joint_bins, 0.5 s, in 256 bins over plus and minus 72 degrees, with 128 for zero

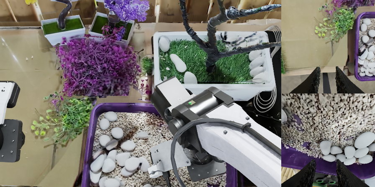R joints 31 95 61 -60 13 -71, 242 -124 67, 5 -23 -97, 98 22 0, 34. L joints 7 67 58 -61 10 9, 251 234 169, 36 -12 -93, -8 -99 10, 26. Camera 36 6 762, 46 0 -89, 0 -100 0

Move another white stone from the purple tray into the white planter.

128 128 128 128 128 129 95 128 128 128 128 128 128 70
